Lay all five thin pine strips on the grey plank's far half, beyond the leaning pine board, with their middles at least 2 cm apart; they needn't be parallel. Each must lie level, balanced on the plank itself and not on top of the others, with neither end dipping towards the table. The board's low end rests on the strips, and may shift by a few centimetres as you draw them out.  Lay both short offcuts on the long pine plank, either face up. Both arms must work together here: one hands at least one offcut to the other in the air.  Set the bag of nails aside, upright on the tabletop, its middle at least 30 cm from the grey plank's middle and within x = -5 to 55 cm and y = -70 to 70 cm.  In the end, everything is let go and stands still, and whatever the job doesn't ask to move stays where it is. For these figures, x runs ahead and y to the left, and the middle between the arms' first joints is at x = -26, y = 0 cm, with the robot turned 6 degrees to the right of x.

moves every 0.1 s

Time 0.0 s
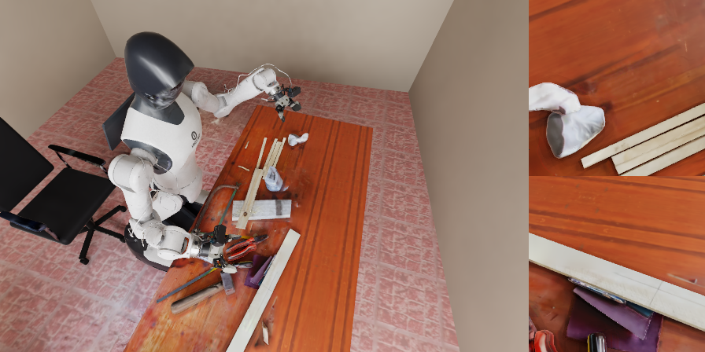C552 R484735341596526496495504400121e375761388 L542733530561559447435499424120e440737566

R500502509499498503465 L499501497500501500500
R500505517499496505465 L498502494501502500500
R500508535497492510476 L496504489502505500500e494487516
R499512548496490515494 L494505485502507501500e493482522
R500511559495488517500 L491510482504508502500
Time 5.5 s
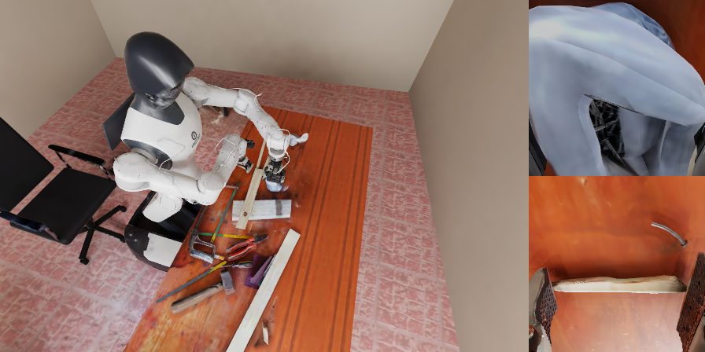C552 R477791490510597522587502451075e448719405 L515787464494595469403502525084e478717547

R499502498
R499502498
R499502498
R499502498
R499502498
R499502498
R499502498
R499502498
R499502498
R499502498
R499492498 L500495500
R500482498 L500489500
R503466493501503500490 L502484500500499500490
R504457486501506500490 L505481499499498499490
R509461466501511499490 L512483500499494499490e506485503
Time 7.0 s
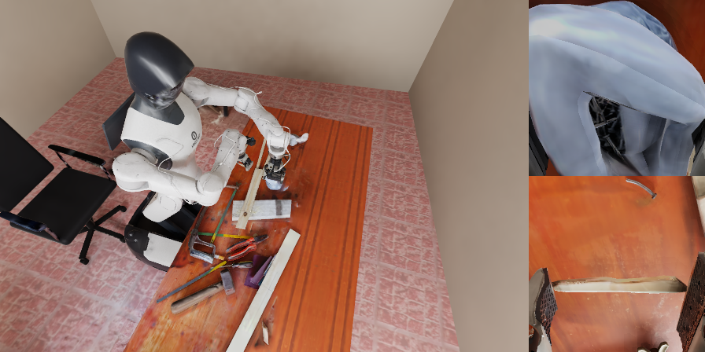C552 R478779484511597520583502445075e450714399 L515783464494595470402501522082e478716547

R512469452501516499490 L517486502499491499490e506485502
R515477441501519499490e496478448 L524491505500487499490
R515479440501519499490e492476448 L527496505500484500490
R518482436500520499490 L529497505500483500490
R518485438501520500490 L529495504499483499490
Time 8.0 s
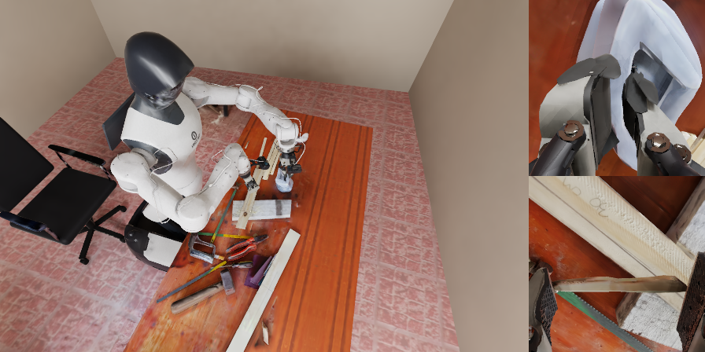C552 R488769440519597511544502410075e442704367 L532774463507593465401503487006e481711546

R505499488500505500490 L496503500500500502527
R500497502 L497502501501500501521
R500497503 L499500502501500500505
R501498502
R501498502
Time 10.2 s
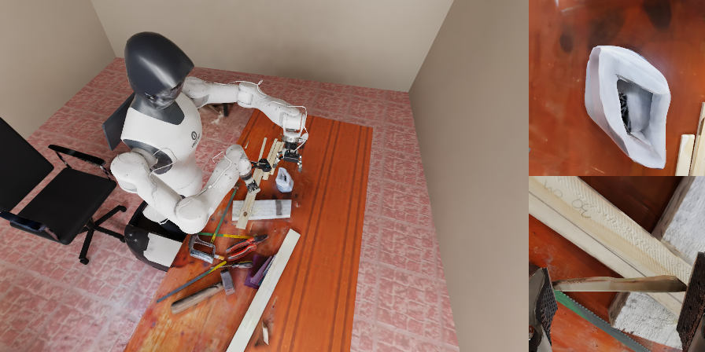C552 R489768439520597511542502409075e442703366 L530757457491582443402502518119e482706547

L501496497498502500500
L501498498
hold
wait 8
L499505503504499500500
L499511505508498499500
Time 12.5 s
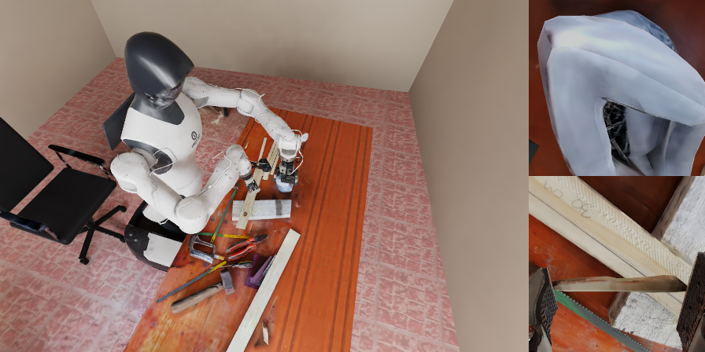C552 R489768439520597511542502409075e442703366 L530787462497595468401501514099e483712538

L500501501500500500460
L500501501500500500460
L500501501500500500460
L500501501500499500460
L500501501500499500460
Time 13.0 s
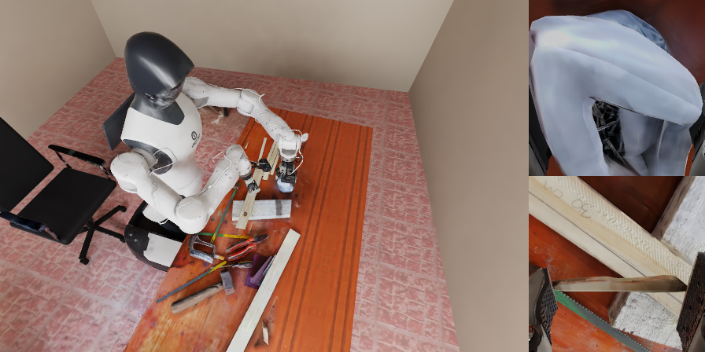C552 R489768439520597511542502409075e442703366 L530787462497595468401502514081e483712538

L500501501501500500460
hold
R503501492500502500490 L500493501
R507502485500505500490 L500485501
R514503469500512500490 L505480501499497500490
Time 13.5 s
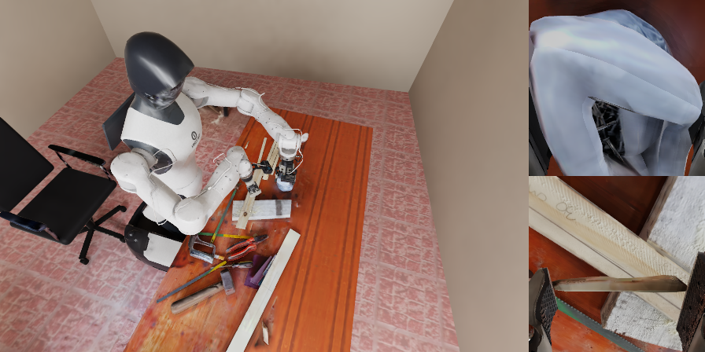C552 R490768435521597510537502407075e440703364 L529785463496595469401500514080e483711539

R519505459500516500490 L510478499498494499490
R523506449500519500490 L519484503499486499490
R524507446500521500490e487497483 L526490505499481499490
R525507443500522500490e488497485 L529494508500479499490
R526506442500521500490 L529495508499478499490
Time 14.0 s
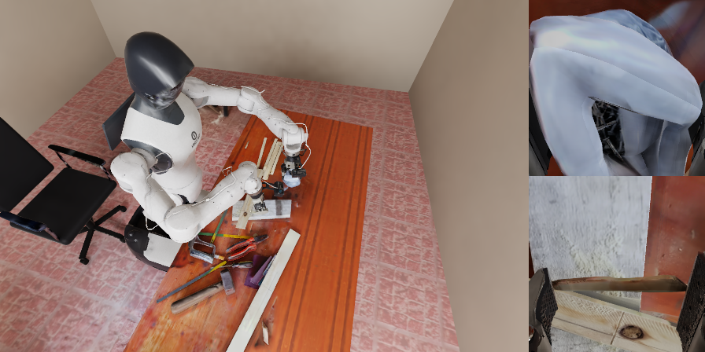C552 R502771411523597503503502400075e435703357 L539781466506595470401501484080e484710539

R526506443500521500490 L529494506499478499490
R525507443500522500490 L529495507499478500490
R524507444500522500490 L529495506499478500490
R524507444500521500490 L530494507499478499490
R524510445500520500490 L529494507499478499490
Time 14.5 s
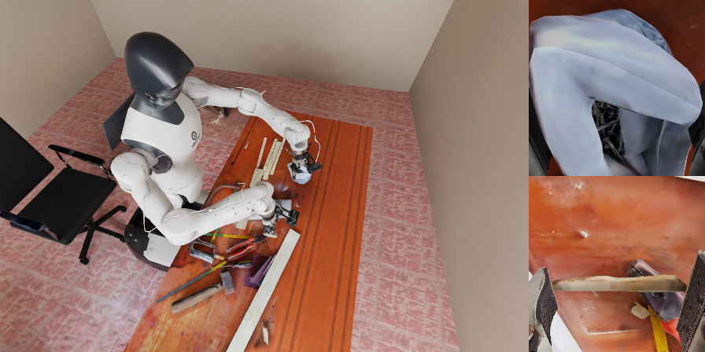C552 R514774384523597494466502406075e433705356 L553781470517595475415501447080e485710535

R524512447500519500490 L529495507499478500490
R521522455500512501490 L528496506499479500490
R519531462500506501490 L527496506499479499490
R512531473 L518505503499487499490
R508525481 L509513499499495499490
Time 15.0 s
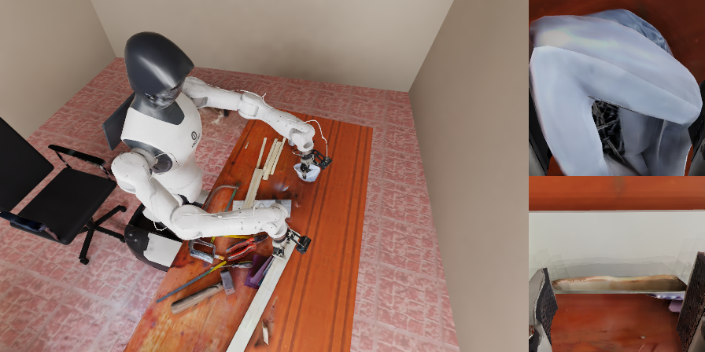C552 R524785365522597490453502412075e437709362 L565784473524595481436501423080e486710528

R504517491 L503514498
R500512497 L501511498
R499507500 L502504498
R499503501 L500502498
R499503501 L499502499
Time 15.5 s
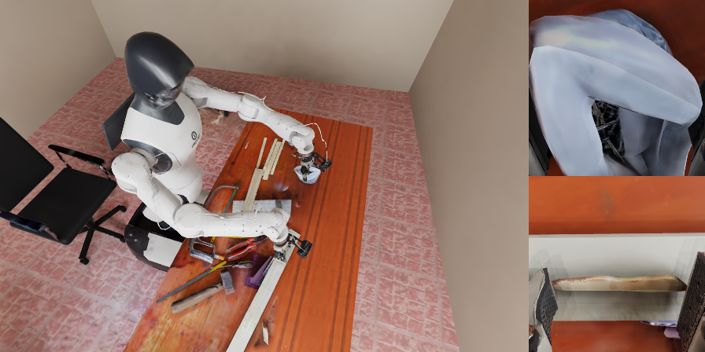C552 R525788363522597490452502412075e439710365 L565787473525595481436501423080e486711526

R499503501 L499502499
R499503501 L499501499
R498503501 L499501499
R498503501 L499502499
R498502501 L499502499
R498502501 L499501499
R498502501501499500514 L499501499500500500540
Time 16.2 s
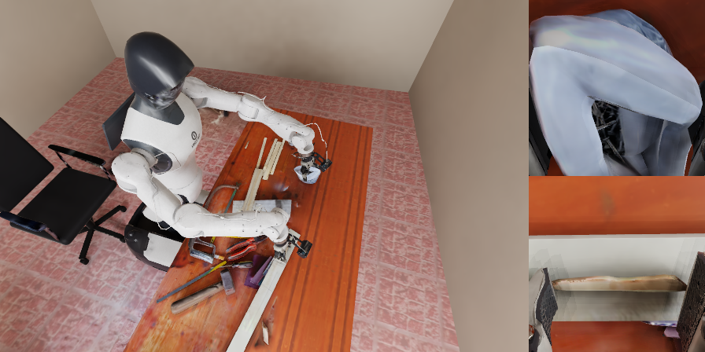C552 R525788363522597490452502412075e439711365 L565787473525595481436501423082e486711526

R498502501501499500514 L499501499500500500540
R499502501500500500512 L499501499500500500535
L501499498499500500516
hold
hold
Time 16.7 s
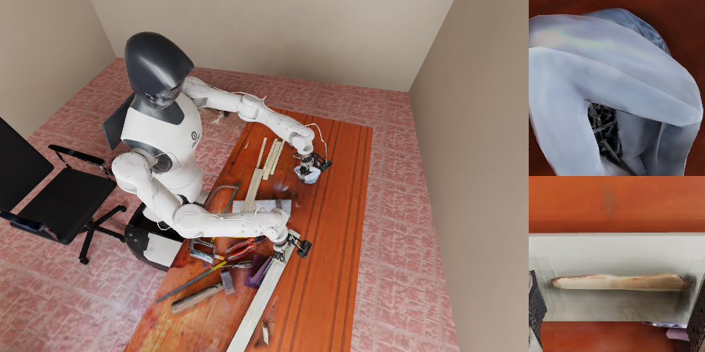C552 R525789364522597491453503412088e438711364 L565788473525595481436501423120e486711526

hold
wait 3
R500494499
R500489499
R501476500 L500490500
R501468501501500500500 L500481500
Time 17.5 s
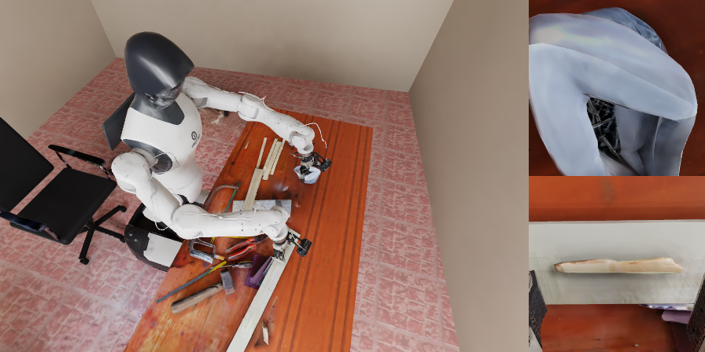C552 R524784364521597491452502412088e437709362 L565785473524595480436500423120e486710527

R499462505505500499500 L501462501
R497462509509500499500 L501448501
R494467516515500498500 L496446505500503499500
R492472521520500497500 L488453509501506499500
R487478525524500497500 L471476523502512499460
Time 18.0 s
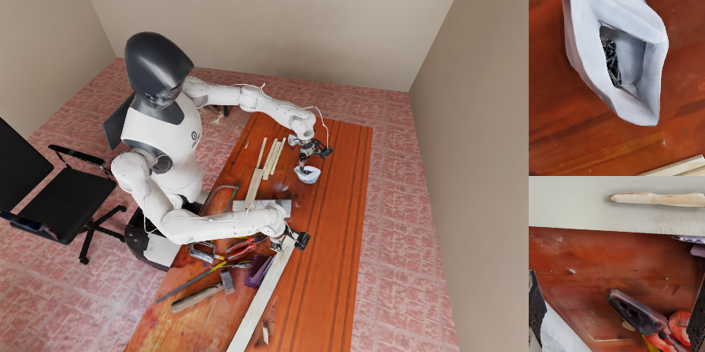C552 R521768372523596515452525416088e432705355 L561764476523595480431501427114e485704538

R485482528526501498500 L458493530501517500460
R485484530526501498500 L448508539502520501460
R485484530527500498500 L446510539502521500460
R485484529527500498500 L445511539503521500460
R484485528526501498500 L445511539503521501461
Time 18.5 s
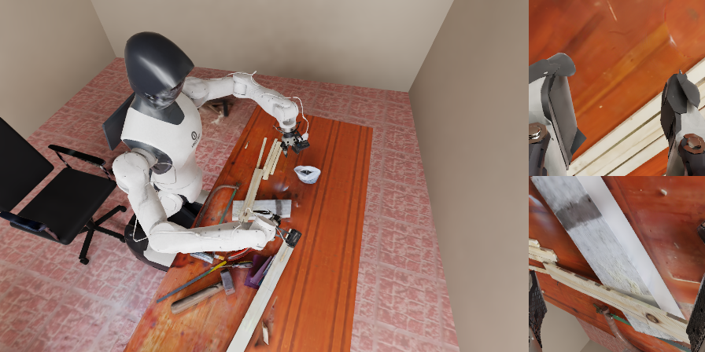C552 R513760387526577558453562438088e422712348 L535766495515596475410503457041e472702565

R484485529526501497500 L444510538502521501477
R484485529527500498500 L444511540503520501490
R484485528527500498500 L444512540503521501500
R484485528527501498500 L444512540503521501500
R484485528526501498500 L443511540503520502500
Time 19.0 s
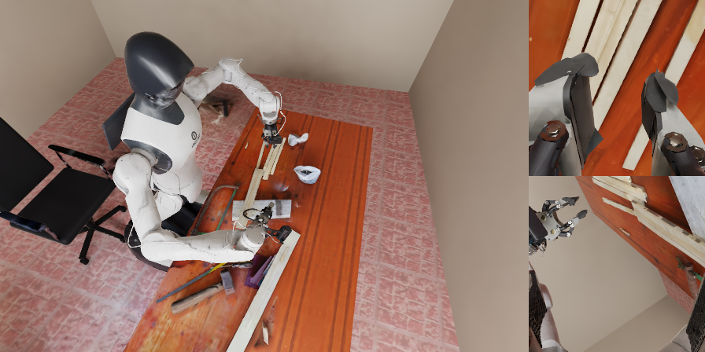C552 R505752402529540587455586475088e412724348 L509770514505597474400504494025e453691583

R484486528526501498500 L443511540503520502500
R484485529527500498500 L444511540503520501500
R483486529527500499500 L442511540503520502500
R485487526523500499500 L447517534503515502500
R488489522520501499500 L453523529502510502500
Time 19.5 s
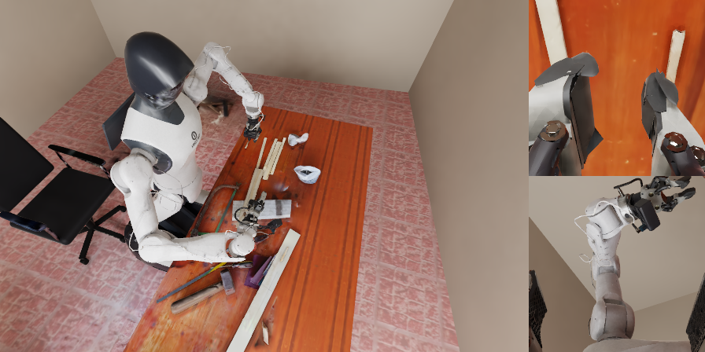C552 R497745416530498595457589515088e404735352 L484776533497598478404503527025e435677589

R492492515514501499500 L465522519501505502500
R494495511510500499500 L476519513e497488499
R498495504505500499500e498508507 L488511505e502492498
R500497502 L494504503
R501497499
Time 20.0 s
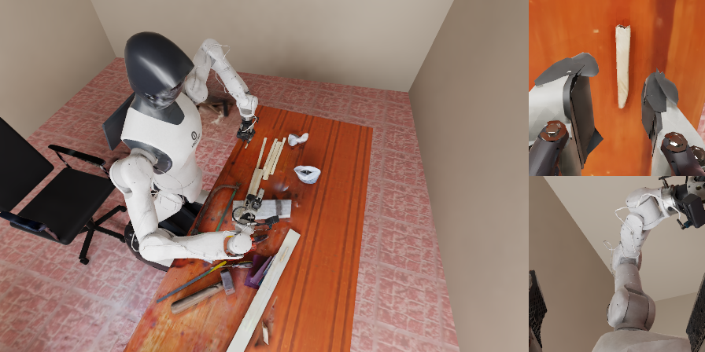C552 R495743420531487594458587526088e402740355 L476782538495598479404501529025e433673589

hold
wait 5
L500507504500502500500
L500515508500504500500
L499521507
L499523504
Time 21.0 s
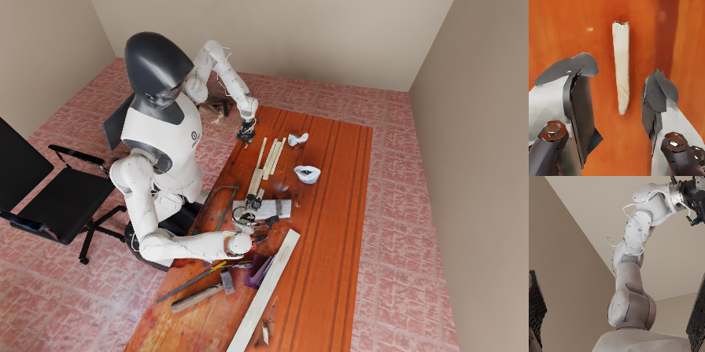C552 R495743420530487594458587526088e402740356 L476788539495598479406502533025e435675589

L499519502
L498514502
L499507501500500501476
L499503501500500501476
L499502501501500500487
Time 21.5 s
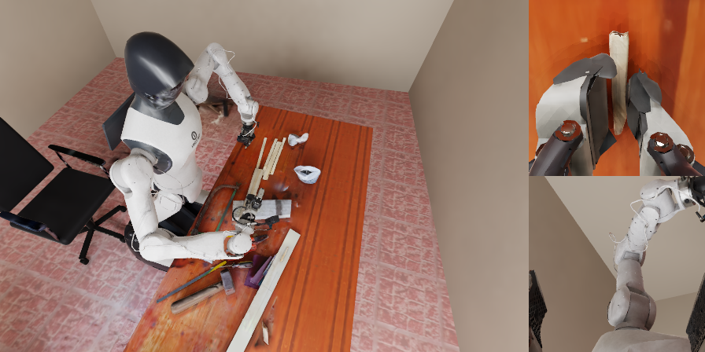C552 R495743420530487594458587526088e402740356 L476792540494598479406502533007e437677589

L499501501501500500494
L499501501500500500494
L499501501500500500494
hold
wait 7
L499492501
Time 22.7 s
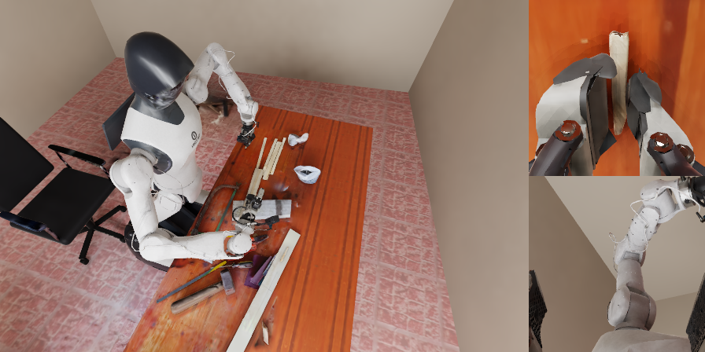C552 R495743420530487594458587526088e402740355 L476792540494598479406501533007e437677589

L499482501
L503466492497500501494
L506456485495499502494
L512459467489496503494
L516467453485493505494
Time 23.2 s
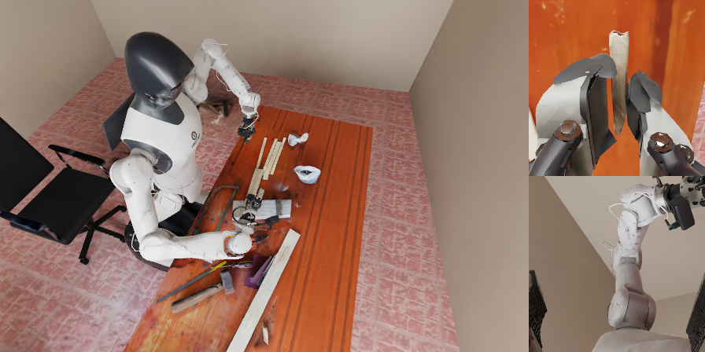C552 R495743420530487594458587526088e402740355 L477776530489594468404498528007e434674589

L518474443482492507494
L519477439480492507494e523519497
L518478438480491508494e523522495
L516479439480491509494
L517479438480491508494
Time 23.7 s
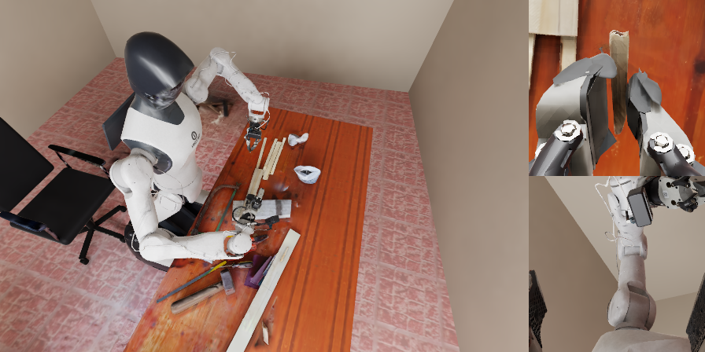C552 R495743420530487594458587526088e402740355 L484764499483574435401489513007e444685587

L518478438480491508494
L517478438480491508494
L517477438479491508494
L516477438479491509494
L516477438479491509494
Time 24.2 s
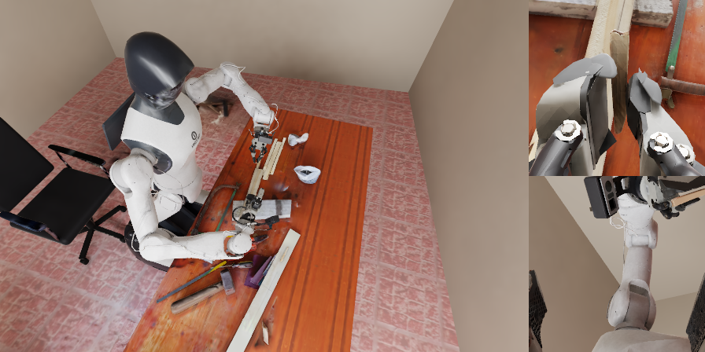C552 R495743420530487594458587526088e402740355 L492753467487543411403476502007e455701580

L515477438479491509494e515544476
L515478438480490509494e513548472
L515478441480490509494
L514479445481492509494
L511485460486494506494
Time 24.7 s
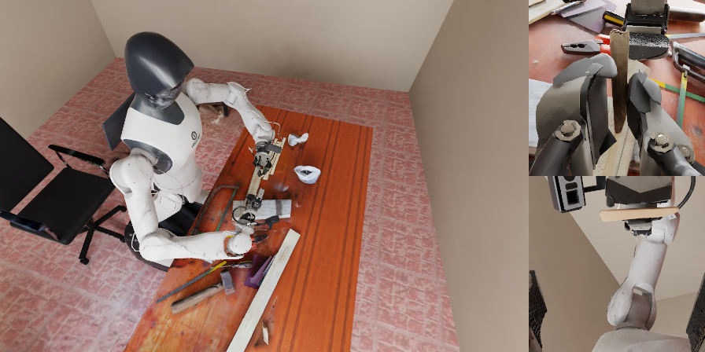C552 R495743420530487594458587526088e402740355 L499742437498510400408461498007e461721566

L507489472490496504494
L505495487495498502494
L502498496
L502499500
L501498500
L501498500
L501498500
L501498500
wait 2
R504499509
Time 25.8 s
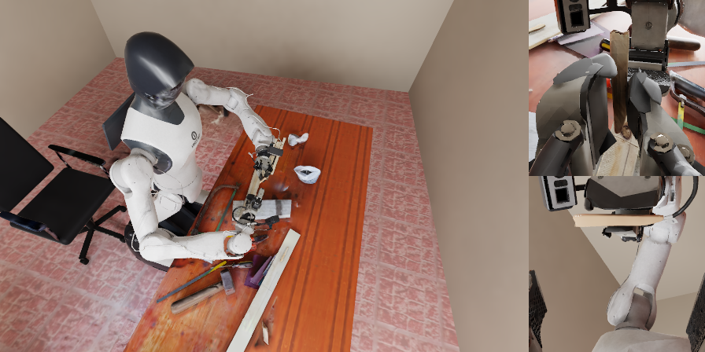C552 R495743420531487594458587526088e402740356 L501740432500503400409459498007e462725562

R508498518
R512496529
R514496533
R510496528
R506498519
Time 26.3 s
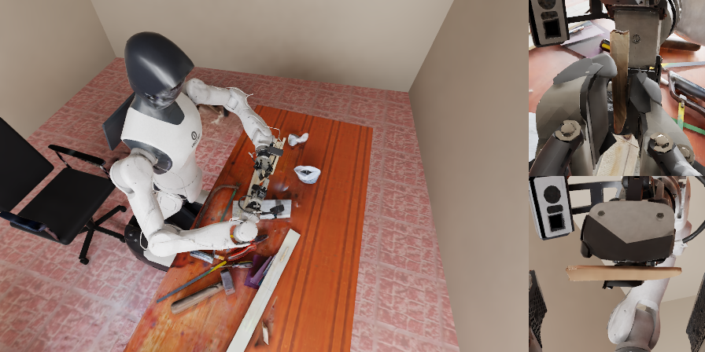C552 R501741433531486594458587526088e407742361 L501740432500503400409459498007e462725562

R503500509500500500460
R501500504500500500460
R500501500499500500460
R500500500500500500460
R500500500500500500460
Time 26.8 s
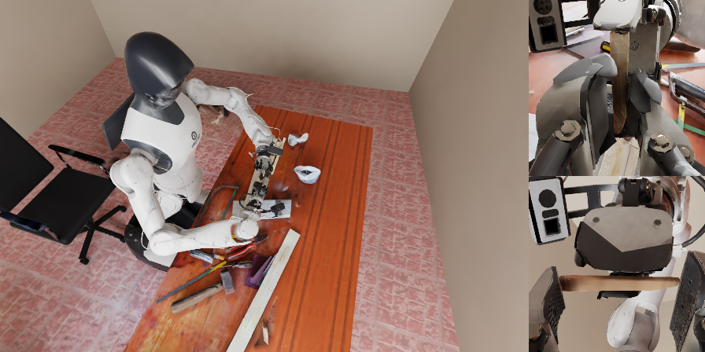C552 R501741434530487594458587526066e408743362 L501740432501503400409459498007e462725562

R500500500500501500460
hold
hold
hold
hold
L499501500500500500516
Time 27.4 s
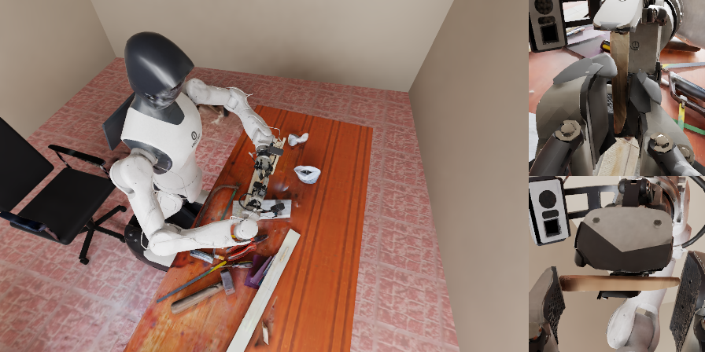C552 R501741434531487594458587526066e408743362 L501740432501503400409459498008e462725562

L499501500500500500516
L500500500500500500513
L502498500
L502498500
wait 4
R498502492 L500500509
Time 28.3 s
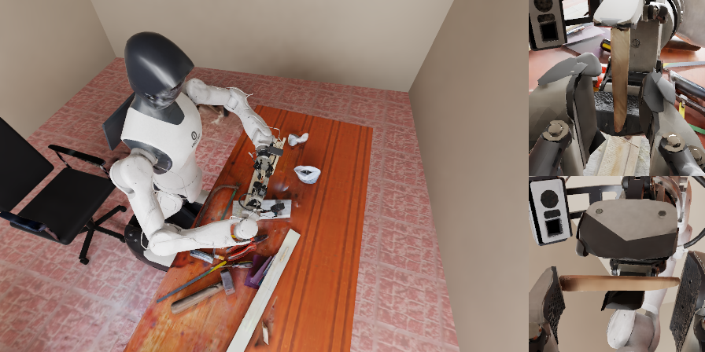C552 R501741434531486594459587526066e408742361 L501740433500503400409459498022e462724563

R495502485 L500500518
R494507469495500500490 L503503535504501499500
R494511459490500501490 L505505548507503497500
R501517450479500502490 L513512557513505494500
R505520449470500502490 L517518558518507492500
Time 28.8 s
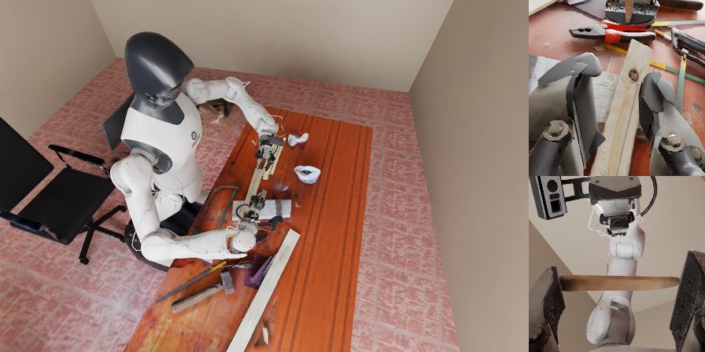C552 R499747416530508595457590506066e405735353 L503744454494517402407464500022e459714572

R509518448467500501490 L522519560520507490500
R508518449467499502490 L522518560520507490500
R508519448468500502490 L522519560521508490500e499485506
R508519448468500502490e510474490 L522519559520508490500e503471507
R508519448467500502490 L522517557521503489500
